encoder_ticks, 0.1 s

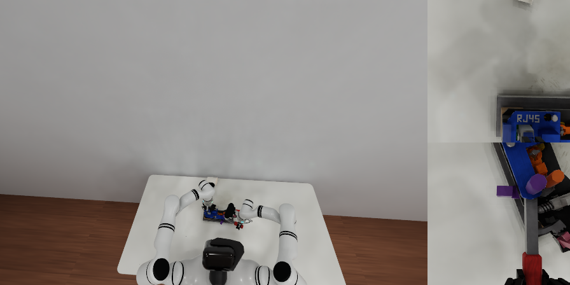R joints 64 88 -156 -79 -105 -62 181, 309 -134 71, 1 2 -100, 91 -40 1, 22. L joints -81 -99 143 47 92 76 134, 380 72 129, -9 2 -100, -6 -100 -1, 11. Camera -51 22 1338, 66 3 -75, 4 -100 0
2781,3053,271,1145,857,1338,4110,22,1127,924,3673,2581,3098,2912,3573,11

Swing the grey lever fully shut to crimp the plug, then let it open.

2777,3056,268,1117,837,1334,4188,0,1127,924,3673,2581,3098,2912,3573,0
